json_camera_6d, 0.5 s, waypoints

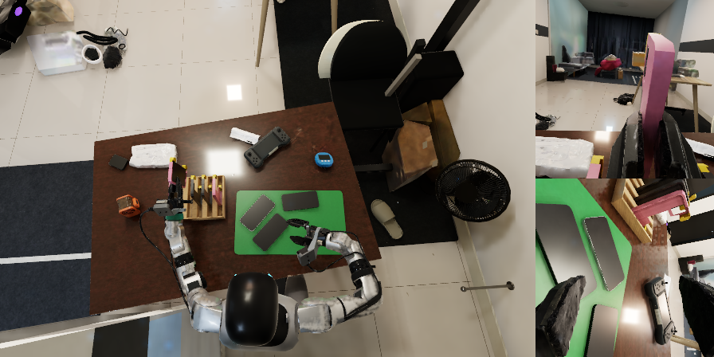R 84 180 1007, -86 -14 49, -18 -82 -54, 74. L -315 7 991, 1 -100 5, 100 1 -3, 10. Camera 1151, -1 -35 -94
{"right": {"position": [0.084, 0.180, 1.007], "rotation": [-0.479, 0.551, -0.683, -0.176, -0.823, -0.541], "gripper": 0.074}, "left": {"position": [-0.315, 0.007, 0.991], "rotation": [-0.031, -0.055, -0.998, 0.999, 0.013, -0.032], "gripper": 0.010}}

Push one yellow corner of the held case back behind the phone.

{"right": {"position": [0.092, 0.166, 0.992], "rotation": [-0.406, 0.477, -0.779, -0.108, -0.872, -0.477], "gripper": 0.075}, "left": {"position": [-0.295, -0.010, 0.944], "rotation": [-0.165, -0.052, -0.985, 0.971, 0.164, -0.171], "gripper": 0.000}}
